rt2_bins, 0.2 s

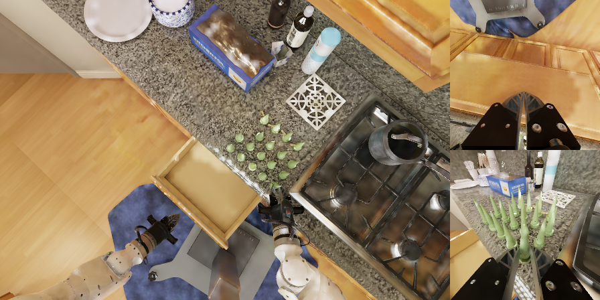R 483 90 65, 70 42 -58, 50 -87 -3, 17. L 200 352 -109, 70 -21 -68, 13 98 -16, 0. Camera 397 250 952, 13 7 -99, 51 -86 0

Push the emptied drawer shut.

0 131 127 124 126 124 125 255 131 127 124 128 128 128 255
